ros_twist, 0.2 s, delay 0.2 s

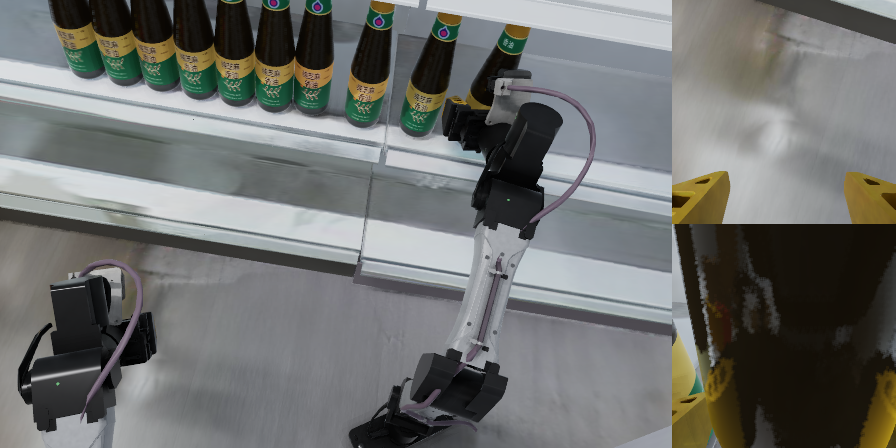R 339 -454 488, 92 -34 -18, -35 -94 0, 78. L 256 181 306, 55 -11 -82, -21 -98 -1, 60. Camera -130 81 1108, 46 -30 -84, -41 -91 10

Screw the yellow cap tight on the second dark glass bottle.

right_twist: {linear: {x: -0.125, y: 0.054, z: 0.001}, angular: {x: 0.03, y: 0.03, z: 0.01}}
right_gripper: {position: 0.079}
left_twist: {linear: {x: 0.000, y: 0.000, z: 0.000}, angular: {x: 0.00, y: 0.00, z: 0.00}}
left_gripper: {position: 0.060}
